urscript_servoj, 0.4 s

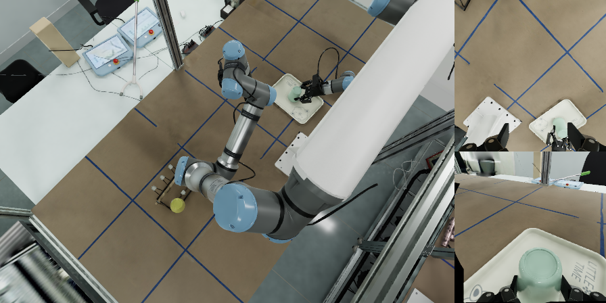R joints -5 -98 99 -16 40 49, 280 -295 44, 69 39 -61, 49 -87 0, 69. L joints -46 -147 -109 -53 -135 -101, 414 49 387, -19 -18 -97, 69 -72 0, 88. Camera 102 594 1463, 18 -23 -96, -78 -63 0
servoj([-0.0928, -1.7126, 1.7300, -0.2863, 0.6986, 0.8470]) # right
rq_move(55) # right
servoj([-0.8114, -2.5737, -1.8960, -0.9214, -2.3647, -1.7644]) # left
rq_move(0) # left

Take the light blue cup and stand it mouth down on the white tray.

servoj([-0.1370, -1.7605, 1.7793, -0.3029, 0.6560, 0.8666]) # right
rq_move(0) # right
rq_move(1) # left
